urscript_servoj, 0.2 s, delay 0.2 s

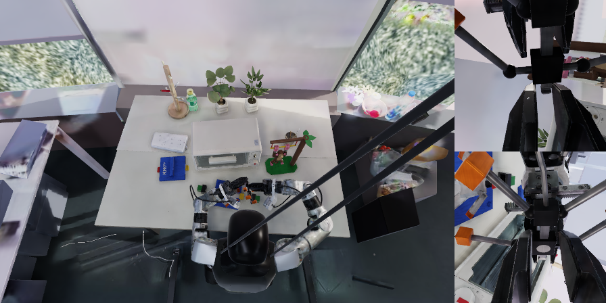R joints -57 -60 31 3 -14 -59 31, 265 -21 187, 9 93 -37, -10 37 92, 20. L joints -28 12 9 3 57 -61 -6, 297 -1 183, 43 -83 36, 17 -32 -93, 10. Camera -84 47 1137, 47 3 -88, 5 -100 -1
servoj([-0.9999, -1.0458, 0.5444, 0.0453, -0.2367, -1.0349, 0.5417]) # right
rq_move(194) # right
servoj([-0.4851, 0.2114, 0.1538, 0.0552, 1.0018, -1.0690, -0.1119]) # left
rq_move(224) # left

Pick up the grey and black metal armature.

servoj([-1.0001, -1.0459, 0.5444, 0.0472, -0.2366, -1.0324, 0.5424]) # right
rq_move(255) # right
servoj([-0.4683, 0.2265, 0.1630, 0.0541, 0.9938, -1.0859, -0.1012]) # left
rq_move(198) # left
